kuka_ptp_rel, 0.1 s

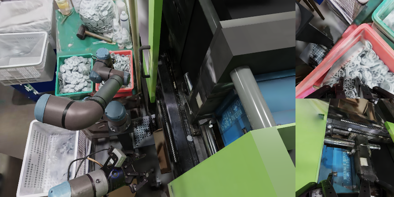R joints 169 -132 111 -105 -140 46, 119 -65 556, 83 24 -51, -28 96 0, 52. L joints 154 -116 148 -123 -90 27, -5 592 84, 3 2 -100, -61 79 0, 29. Camera 103 -173 1318, 8 43 -90, 98 -18 0

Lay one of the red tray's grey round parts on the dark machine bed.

L: PTP_REL {A1 0.00, A2 0.13, A3 -0.03, A4 -0.10, A5 0.00, A6 0.00}
L: GRIP(0.2)
